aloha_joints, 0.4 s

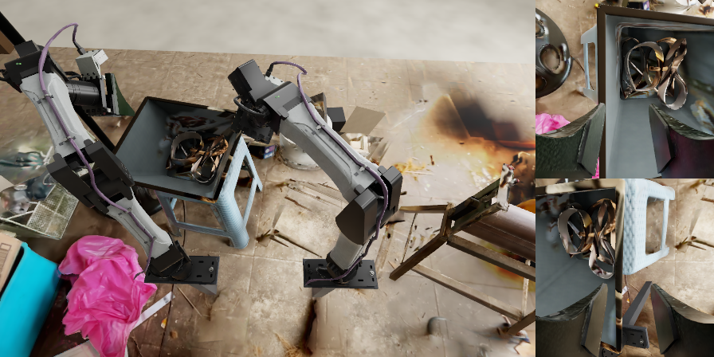R joints 41 96 102 -60 11 55, 312 38 250, 56 23 -80, -18 -91 -38, 49. L joints 36 113 126 -83 39 34, 374 389 258, 59 -35 -73, -19 -93 30, 49. Camera -148 -31 844, 48 2 -88, 3 -100 -1
[0.631, 1.965, 2.195, -1.445, 0.683, 0.595, 0.57, 0.717, 1.674, 1.776, -1.054, 0.198, 0.957, 0.56]

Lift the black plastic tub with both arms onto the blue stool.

[0.632, 1.962, 2.166, -1.425, 0.686, 0.591, 0.58, 0.717, 1.676, 1.778, -1.054, 0.198, 0.957, 0.58]
